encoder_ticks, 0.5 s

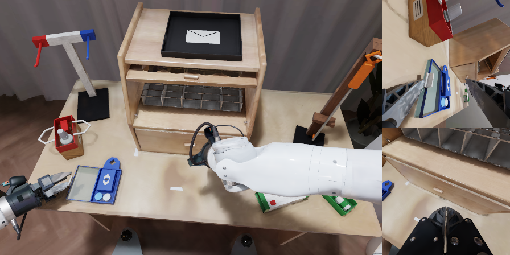R joints 11 -45 -31 -119 125 13 -46, 449 -68 150, 54 23 -81, 39 -92 0, 0. L joints -71 26 102 -67 -100 32 -54, 365 381 67, 68 -68 -28, -1 -39 92, 87. Camera 83 -40 821, 56 3 -83, 5 -100 0
2173,1532,1692,691,3469,2199,1524,0,1245,2345,3209,1280,907,2410,1439,87

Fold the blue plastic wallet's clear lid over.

2173,1532,1692,691,3469,2199,1524,0,1507,2218,2978,1067,823,2380,1603,87
